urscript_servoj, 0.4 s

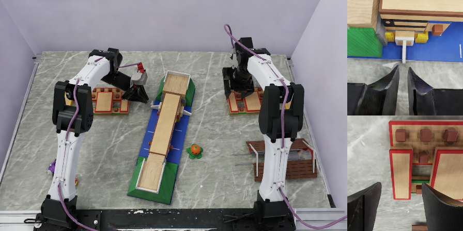R joints 4 129 107 -55 0 2, 465 -270 61, 26 2 -97, 4 -100 -1, 57. L joints -14 145 123 -73 62 92, 446 75 63, -20 -86 -48, -98 22 1, 11. Camera -189 9 974, 52 -4 -85, -2 -100 3
servoj([0.0670, 2.2433, 1.8695, -0.9605, -0.0016, 0.0376]) # right
rq_move(88) # right
servoj([-0.2380, 2.5281, 2.1523, -1.2710, 1.0767, 1.6001]) # left
rq_move(222) # left

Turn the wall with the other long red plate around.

servoj([0.0740, 2.2635, 1.8193, -0.8913, 0.0065, 0.0331]) # right
